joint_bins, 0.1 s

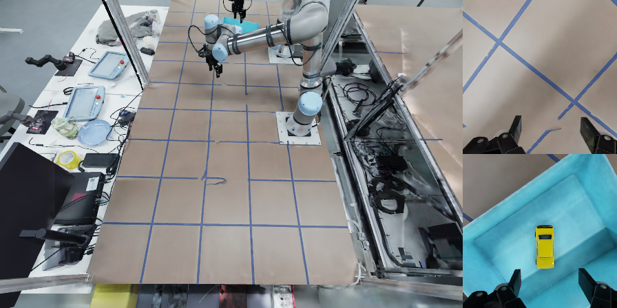R joints 46 -98 125 -118 -89 -83, 374 -549 160, -1 0 -100, 62 -78 0, 74. L joints -107 -109 -96 -65 90 -55, 527 73 160, 0 0 -100, 61 -79 0, 75. Camera 436 1123 1016, -2 -48 -88, -100 -1 3

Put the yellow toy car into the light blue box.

128 128 128 128 128 128 218 128 128 128 128 128 128 217
